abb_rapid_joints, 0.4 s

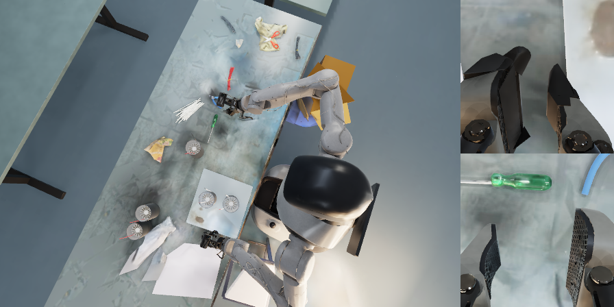R joints -7 -21 2 -105 -4 29 36, 528 -311 230, 65 9 -75, 14 -99 0, 41. L joints 116 -49 -86 -110 55 22 -14, 360 396 82, 81 13 -57, 7 -99 -12, 9. Camera 319 90 1424, 7 -14 -99, -92 -39 -1
T_ROB_R: MoveAbsJ [-6.9,-20.5,1.7,-105.0,-3.5,29.0,36.4], vmax, fine, tool0;
T_ROB_R: g_MoveTo 41.3;
T_ROB_L: MoveAbsJ [116.3,-48.9,-85.9,-110.4,55.5,21.6,-14.4], vmax, fine, tool0;
T_ROB_L: g_MoveTo 9.2;

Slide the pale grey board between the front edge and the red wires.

T_ROB_R: MoveAbsJ [-6.2,-17.7,5.1,-112.8,-4.8,32.6,40.4], vmax, fine, tool0;
T_ROB_R: g_MoveTo 31.2;
T_ROB_L: MoveAbsJ [112.6,-51.7,-82.2,-104.8,57.3,21.0,-11.7], vmax, fine, tool0;
T_ROB_L: g_MoveTo 8.9;
